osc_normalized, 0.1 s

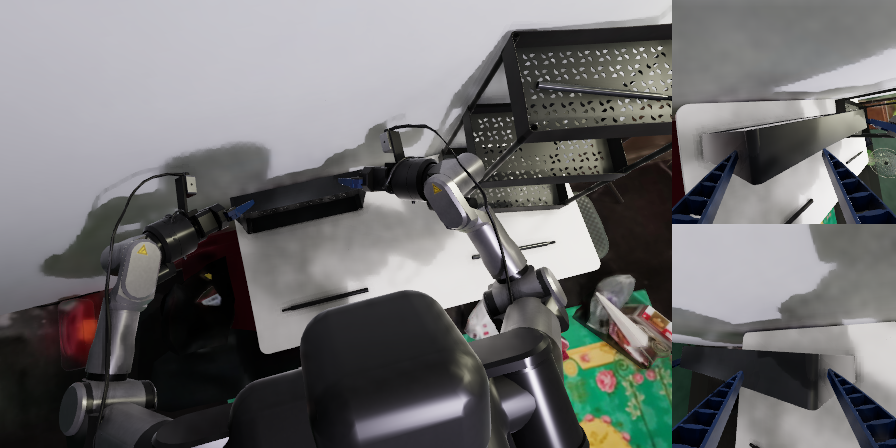R 456 -124 201, 43 56 -71, 6 -80 -59, 84. L 454 164 203, 42 -66 -62, -13 -72 68, 83. Camera 132 5 1160, 23 -6 -97, -24 -97 0

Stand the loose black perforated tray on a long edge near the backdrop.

[0.010, 0.001, -0.002, -0.005, -0.011, -0.002, -0.62, 0.011, 0.002, -0.004, -0.005, -0.016, -0.007, -0.63]
